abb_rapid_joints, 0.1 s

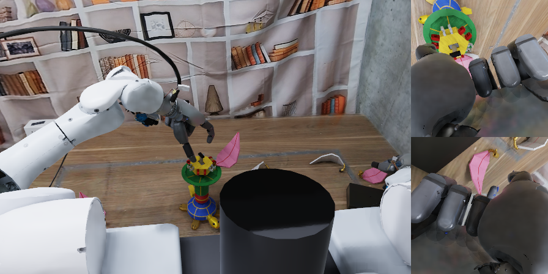R joints -76 -50 12 -113 30 -47 -31, 529 -543 127, 70 25 -67, -19 97 16, 24, tips -32 -155 226, -28 -187 227, -7 -148 128, 12 -151 122, 32 -151 116. L joints 7 51 49 -120 27 2 -56, 506 24 251, -6 -2 -100, 87 -49 -5, 81, tips -53 125 234, -55 218 232, -12 147 136, 10 150 133, 29 151 125. Camera -204 71 813, 80 -8 -59, -10 -99 0
T_ROB_R: MoveAbsJ [-76.3,-49.9,11.6,-112.7,29.7,-46.8,-30.6], vmax, fine, tool0;
T_ROB_R: g_MoveTo 24.4;
T_ROB_R: Set_thumb [-31.7,-154.8,226.2];
T_ROB_R: Set_index [-28.4,-186.5,226.7];
T_ROB_R: Set_middle [-6.5,-147.9,127.6];
T_ROB_R: Set_ring [12.4,-150.9,121.7];
T_ROB_R: Set_little [31.7,-150.8,115.8];
T_ROB_L: MoveAbsJ [7.4,50.7,48.5,-119.8,27.3,2.4,-56.1], vmax, fine, tool0;
T_ROB_L: g_MoveTo 80.7;
T_ROB_L: Set_thumb [-53.3,124.7,233.7];
T_ROB_L: Set_index [-54.8,218.3,231.6];
T_ROB_L: Set_middle [-12.4,146.9,136.0];
T_ROB_L: Set_ring [10.1,149.5,132.6];
T_ROB_L: Set_little [28.7,151.4,125.1];

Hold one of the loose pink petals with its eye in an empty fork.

T_ROB_R: MoveAbsJ [-72.7,-49.6,11.1,-107.8,30.4,-47.1,-29.4], vmax, fine, tool0;
T_ROB_R: g_MoveTo 24.2;
T_ROB_L: g_MoveTo 83.5;
T_ROB_L: Set_thumb [-53.0,125.4,233.8];
T_ROB_L: Set_index [-54.5,217.5,231.8];
T_ROB_L: Set_ring [10.2,149.5,132.7];
